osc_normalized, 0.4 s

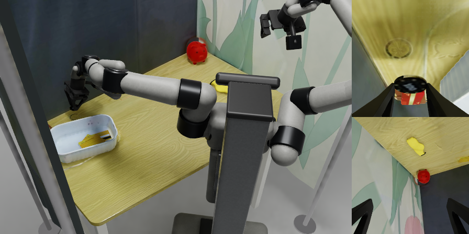R 309 -92 440, 47 17 -87, -34 94 1, 89. L 255 660 78, -22 24 -94, -71 -70 -1, 38. Base. Camera -797 81 1031, 73 11 -67, 15 -99 0

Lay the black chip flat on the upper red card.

[0.000, 0.000, 0.000, 0.000, 0.000, 0.000, -0.98, -0.008, -0.005, -0.005, -0.004, 0.010, -0.012, 0.34, 0.000, 0.000, 0.000]
